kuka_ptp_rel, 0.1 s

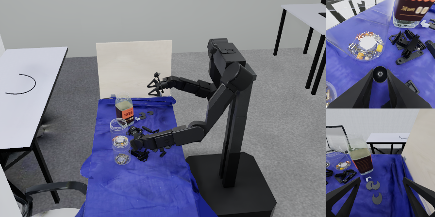R joints 1 6 -1 -113 -6 -1 42, 452 -223 185, 94 2 -34, 2 -100 0, 99. L joints 39 -13 -22 39 8 -49 -17, 577 130 13, 45 -63 -64, -80 -60 2, 31. Camera 528 1575 1260, -8 -82 -56, -100 10 0

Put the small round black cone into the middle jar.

R: GRIP(99.2)
L: PTP_REL {A1 -0.72, A2 -0.34, A3 1.03, A4 2.39, A5 1.80, A6 -0.42, A7 -3.00}
L: GRIP(24.5)
